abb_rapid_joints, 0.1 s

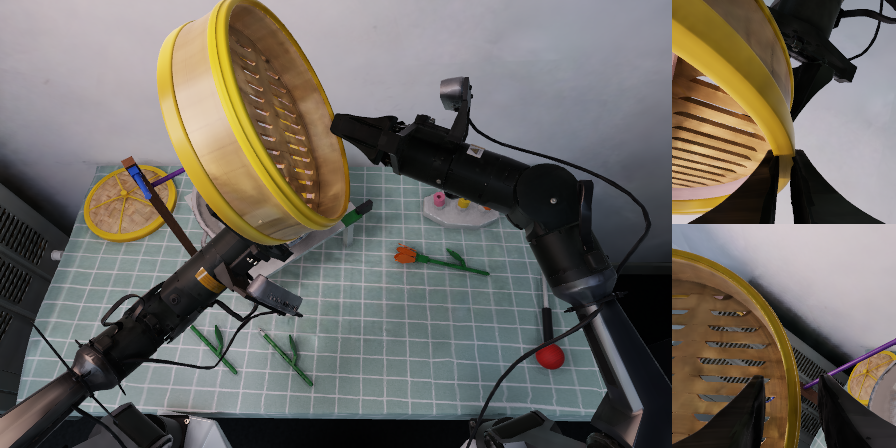R joints 20 78 -86 73 44 -20, 319 -28 497, 48 88 -5, 56 -35 -76, 27. L joints -33 65 -41 24 -45 49, 256 37 445, 56 -74 37, 2 -44 -90, 6. Camera -17 -15 849, 50 1 -87, 1 -100 0
T_ROB_R: MoveAbsJ [20.4,77.7,-85.9,73.0,43.5,-20.2], vmax, fine, tool0;
T_ROB_R: g_MoveTo 26.7;
T_ROB_L: MoveAbsJ [-33.4,64.6,-41.4,24.3,-45.1,49.1], vmax, fine, tool0;
T_ROB_L: g_MoveTo 6.4;

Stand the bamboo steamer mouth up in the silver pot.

T_ROB_R: MoveAbsJ [20.7,77.4,-85.2,73.2,42.8,-20.6], vmax, fine, tool0;
T_ROB_R: g_MoveTo 28.0;
T_ROB_L: g_MoveTo 0.0;
